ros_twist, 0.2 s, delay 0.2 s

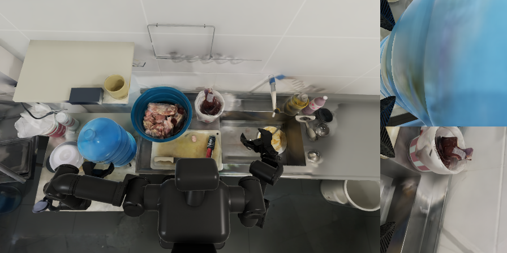R 375 -327 369, 78 23 -58, 29 -96 1, 95. L 196 571 205, 69 -1 -73, -2 -100 0, 95. Camera 41 12 1506, 29 1 -96, 1 -100 0

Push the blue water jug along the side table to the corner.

right_twist: {linear: {x: 0.000, y: 0.000, z: 0.000}, angular: {x: 0.00, y: 0.00, z: 0.00}}
right_gripper: {position: 0.095}
left_twist: {linear: {x: -0.001, y: -0.005, z: -0.003}, angular: {x: 0.01, y: 0.00, z: 0.00}}
left_gripper: {position: 0.095}
